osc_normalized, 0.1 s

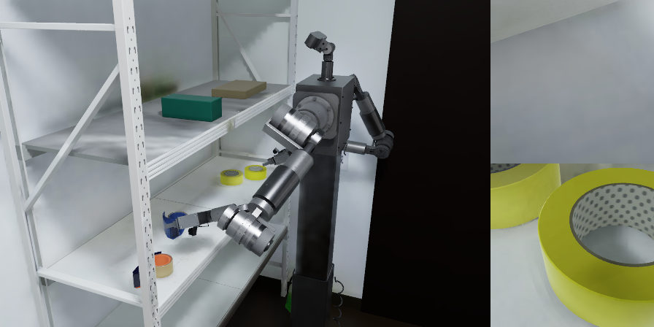R 375 -422 108, 89 3 -46, 2 -100 -3, 80. L 447 421 133, 92 1 -39, 11 95 30, 80. Camera -332 1656 900, 35 -87 -34, -93 -37 0

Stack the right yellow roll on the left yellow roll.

[0.081, -0.091, -0.054, -0.005, 0.085, 0.009, -1.00, 0.000, -0.005, -0.001, 0.000, 0.000, 0.000, -1.00]
